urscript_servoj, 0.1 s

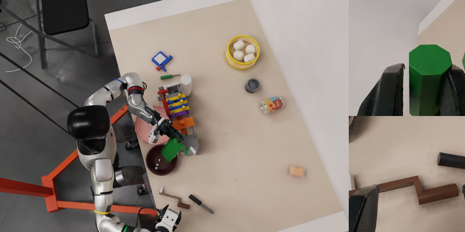R joints 12 -76 -33 18 38 13 86, 224 -331 140, 51 59 -63, 75 -66 -1, 50. L joints -72 42 -51 -40 -10 50 -8, 307 -82 249, 61 -78 -13, -41 -17 -90, 18. Camera 224 -340 1413, 7 29 -95, 97 -24 0
servoj([0.2112, -1.3284, -0.5816, 0.3222, 0.6688, 0.2282, 1.5068]) # right
rq_move(102) # right
servoj([-1.2558, 0.7335, -0.8821, -0.6938, -0.1710, 0.8643, -0.1447]) # left
rq_move(201) # left

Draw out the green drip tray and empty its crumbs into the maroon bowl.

servoj([-1.2132, 0.7344, -0.6968, -0.3888, -0.3508, 0.6432, -0.3181]) # left
rq_move(255) # left
